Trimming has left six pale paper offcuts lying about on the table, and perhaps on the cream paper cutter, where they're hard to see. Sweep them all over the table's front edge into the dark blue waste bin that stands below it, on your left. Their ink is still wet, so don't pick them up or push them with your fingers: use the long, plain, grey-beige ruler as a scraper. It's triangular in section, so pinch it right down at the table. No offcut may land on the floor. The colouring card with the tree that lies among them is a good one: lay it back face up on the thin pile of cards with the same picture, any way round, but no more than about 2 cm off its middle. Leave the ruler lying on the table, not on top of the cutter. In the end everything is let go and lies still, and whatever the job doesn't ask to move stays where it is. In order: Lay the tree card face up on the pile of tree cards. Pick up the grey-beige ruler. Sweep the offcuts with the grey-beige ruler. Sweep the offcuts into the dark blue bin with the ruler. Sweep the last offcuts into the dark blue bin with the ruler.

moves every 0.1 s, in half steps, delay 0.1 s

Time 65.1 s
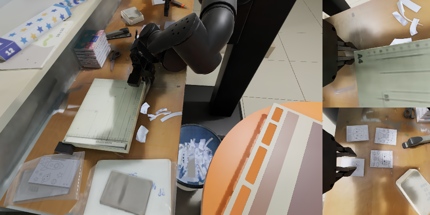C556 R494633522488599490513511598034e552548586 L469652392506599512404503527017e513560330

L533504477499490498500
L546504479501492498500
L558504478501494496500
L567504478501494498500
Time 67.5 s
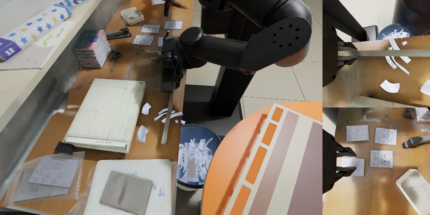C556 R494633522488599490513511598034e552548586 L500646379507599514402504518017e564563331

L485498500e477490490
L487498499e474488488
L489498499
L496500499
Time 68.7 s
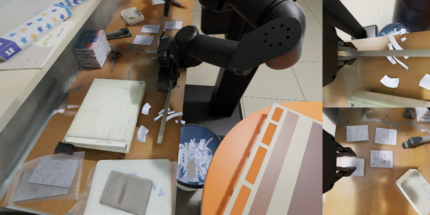C556 R494633522488599490513511598034e552548586 L497645379507599514402504519017e558562329

L477512516500506500500
L467518525500508500500
L460518529500508500500
L460518529501508498500
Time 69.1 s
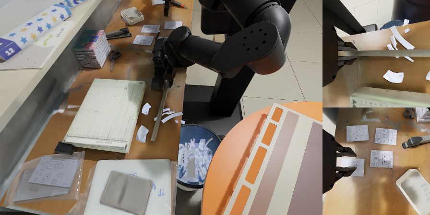C556 R494633522488599490513511598034e552548586 L492648383508599514403505522017e547563327

L457514526500510500500
L454510521498510501500
L457506516500508500500e429488504
L457504509498506501500e427468507
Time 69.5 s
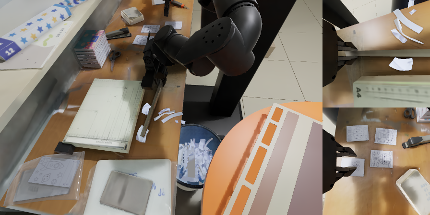C556 R494633522488599490513511598034e552548586 L483651388510598514404506528017e529560326

L460500513501506502500
L462496504497508503500e517566510
L475502507e544600511
L478504525e523576515
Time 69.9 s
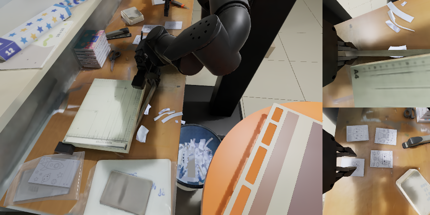C556 R494633522488599490513511598034e552548586 L477651388510599512405506532017e523561327

L474498513502502501500
L484500508
L486500508502502501500
L489500505
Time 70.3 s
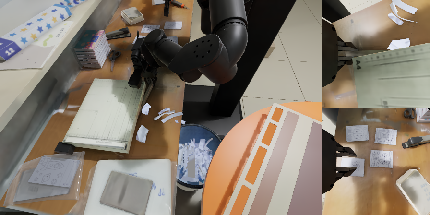C556 R494633522488599490513511598034e552548586 L473651391510599513406505533017e525571329

L491502504504502501500
L491504504
L493504504504500501500
L497504505
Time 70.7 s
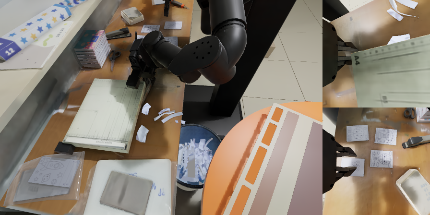C556 R494633522488599490513511598034e552548586 L471652391510598515406504534017e525572330

hold
hold
hold
hold
hold
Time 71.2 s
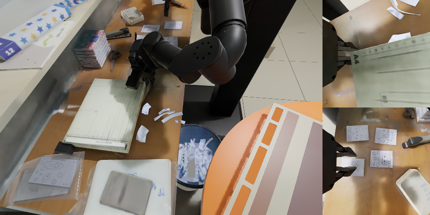C556 R494633522488599490513511598034e552548586 L471652391510598516406504534017e525572330

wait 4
L500502500
hold
L500504500
L502504499
L502504499
L500500500
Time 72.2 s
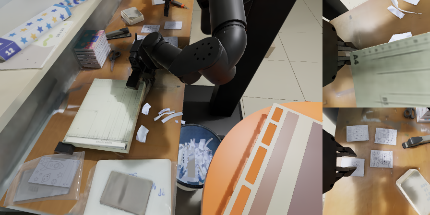C556 R494633522488599490513511598034e552548586 L471653392509598516406503534017e525572330

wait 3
L501500498
L503500497502498499500
L509500494502494499500
L513498488500490500500
L523498484500488500500e536506497
L526500483502486499500e554520500
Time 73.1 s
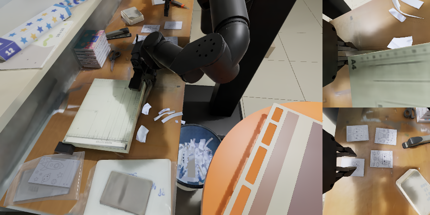C556 R494633522488599490513511598034e552548586 L472652390508598518404503529017e528570329

L538502486503486497500
L547502481501488498500
L553500482502492499500
L557500481502494499500e585506509
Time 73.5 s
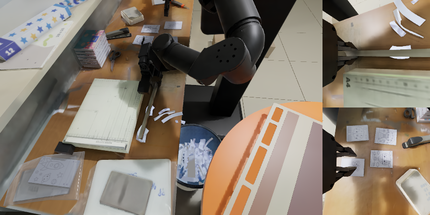C556 R494633522488599490513511598034e552548586 L479653387507598520402503520017e540572329

L561500482e586500510
L562500484501496498500
L564500483
L563500481
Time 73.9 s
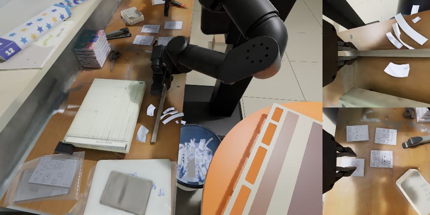C556 R494633522488599490513511598034e552548586 L491653383507598521402503518017e556572331

L565500481502498499500
L563500481
L563498481
L563498481501498498500
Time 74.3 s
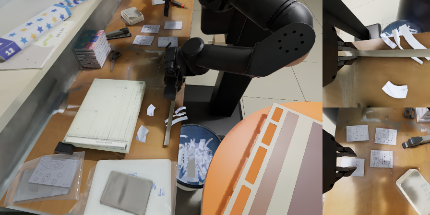C556 R494633522488599490513511598034e552548586 L504653379506597522402503517017e572566335

L547492483
L532486487
L491478498
L462474504
